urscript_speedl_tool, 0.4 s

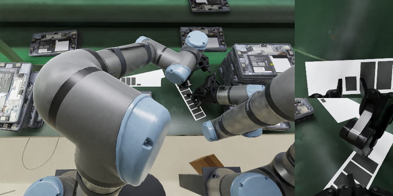R 221 746 351, -58 74 34, 50 0 86, 0. L 180 746 419, 0 100 0, 37 0 -93, 30. Camera 761, 1 91 41, 100 -1 0

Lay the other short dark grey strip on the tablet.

speedl(in_tool([0.000, 0.000, 0.000, 0.00, 0.00, 0.00]), a=5) # right
rq_move(255) # right
speedl(in_tool([0.000, 0.001, 0.000, 0.01, 0.01, 0.00]), a=5) # left
rq_move(254) # left
